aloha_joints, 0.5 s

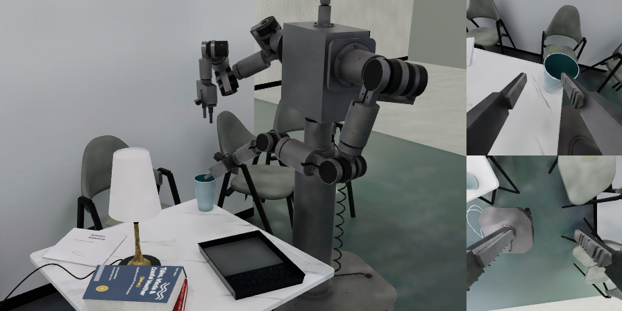R joints 144 -53 42 116 72 -117 -116, 292 -435 270, -3 1 -100, 2 -100 -1, 78. L joints -100 -100 159 -83 6 43 -21, 401 -46 175, 40 -70 -59, -83 -55 9, 44. Camera 941 1681 905, -32 -88 -34, -94 34 0
[-1.749, -1.749, 2.783, -1.452, 0.098, 0.752, -0.367, 0.56, 2.510, -0.919, 0.726, 2.024, 1.259, -2.034, -2.030, 0.99]

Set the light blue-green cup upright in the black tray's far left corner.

[-1.704, -1.808, 2.731, -1.402, 0.115, 0.715, -0.267, 0.54, 2.510, -0.919, 0.726, 2.024, 1.259, -2.034, -2.030, 0.99]
